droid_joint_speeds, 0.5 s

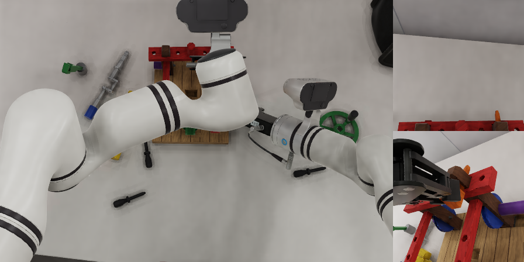R joints 39 115 -119 -28 -52 -37 121, 440 -7 28, 41 72 -55, 34 -69 -64, 0. L joints -82 -114 131 46 138 70 -252, 491 14 125, 47 4 -88, 9 -100 0, 11. Camera 105 10 1018, 27 3 -96, 10 -99 0

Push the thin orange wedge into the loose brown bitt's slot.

[0.00, 0.00, 0.00, 0.00, 0.00, 0.00, 0.00, 1.00, 0.00, 0.00, -0.01, -0.01, 0.00, 0.01, 0.00, 0.58]
